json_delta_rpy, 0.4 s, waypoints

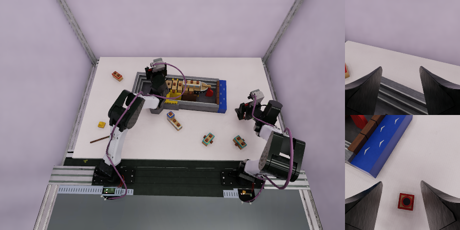R 349 -337 82, 86 35 -37, 38 -92 1, 61. L 557 141 169, 92 35 17, 35 -94 0, 60. Camera -168 6 935, 48 2 -88, 2 -100 -2

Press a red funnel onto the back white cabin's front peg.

{"right": {"position": {"x": -16.1, "y": -12.5, "z": -8.8}, "rotation": {"roll": 1.2, "pitch": -0.5, "yaw": -8.8}}, "left": {"rotation": {"roll": -0.1, "pitch": 0.0, "yaw": 0.0}}}
